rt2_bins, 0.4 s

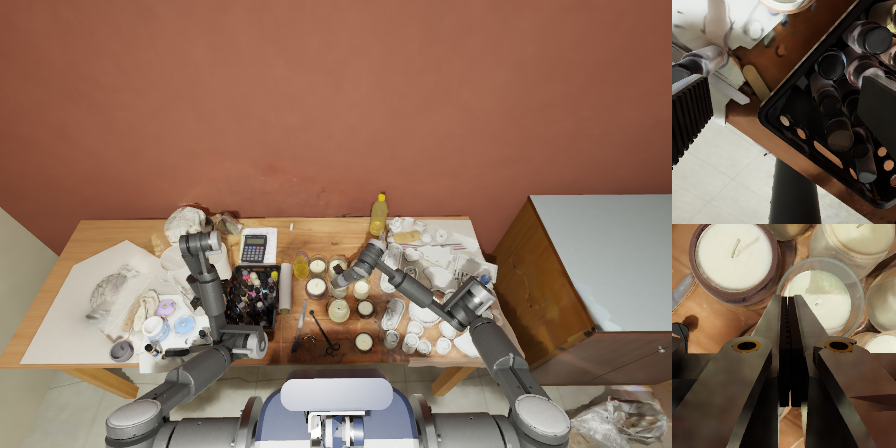R 545 -10 143, 37 21 -91, 54 -84 2, 1. L 450 410 172, -7 0 -100, 65 -76 -5, 74. Camera -68 1 1277, 62 -1 -79, -2 -100 0

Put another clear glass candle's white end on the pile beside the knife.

0 60 175 105 142 113 143 255 128 128 128 128 128 128 4
